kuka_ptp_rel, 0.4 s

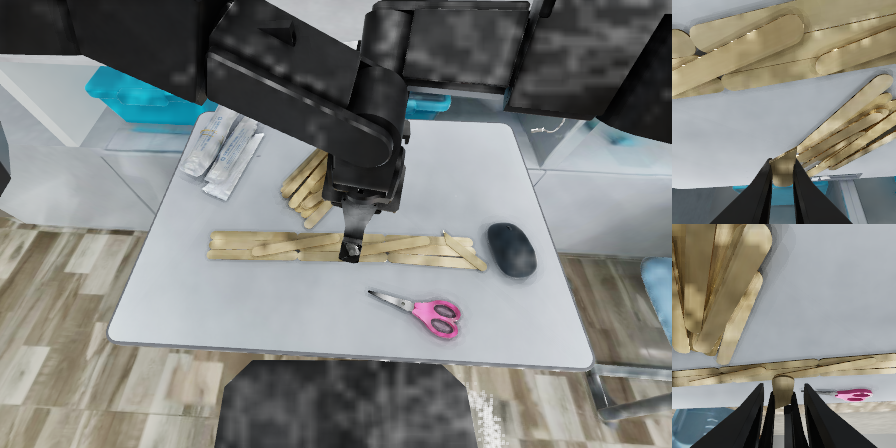R joints -77 11 94 -79 -120 -77 71, 529 -24 77, -38 8 -92, -19 -98 0, 31. L joints 89 -5 -113 104 -9 -68 -21, 496 -17 69, 38 -7 -92, 20 98 1, 15. Torso joints 160. Base. Camera 217 26 461, 50 0 -86, 0 -100 0

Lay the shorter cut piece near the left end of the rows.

R: PTP_REL {A1 -5.26, A2 1.21, A3 4.62, A4 5.94, A5 0.04, A6 7.66, A7 5.97}
R: GRIP(32.4)
L: PTP_REL {A1 -2.57, A2 -6.77, A3 1.82, A4 3.63, A5 9.59, A6 -2.39, A7 -12.31}
L: GRIP(10.2)
SET_base({forward 0.0, left 0.0, turn_left -0.09})
